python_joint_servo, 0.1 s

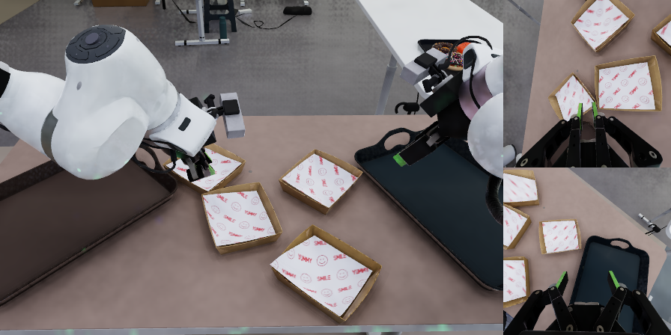R joints 19 -35 -5 -163 4 160 -29, 443 -298 148, 48 18 -86, 61 -78 18, 87. L joints -34 -8 -1 -147 4 168 43, 458 92 99, 38 -26 -89, -92 -23 -33, 23. Camera -82 17 564, 75 -2 -66, -3 -100 0
right.servo_j([0.339, -0.607, -0.092, -2.852, 0.065, 2.801, -0.508])
right.gripper.move(0.087)
left.servo_j([-0.592, -0.137, -0.010, -2.571, 0.071, 2.933, 0.750])
left.gripper.move(0.023)

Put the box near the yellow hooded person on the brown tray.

right.servo_j([0.339, -0.604, -0.087, -2.853, 0.064, 2.804, -0.506])
left.servo_j([-0.657, -0.053, -0.029, -2.461, 0.079, 2.871, 0.946])
left.gripper.move(0.010)
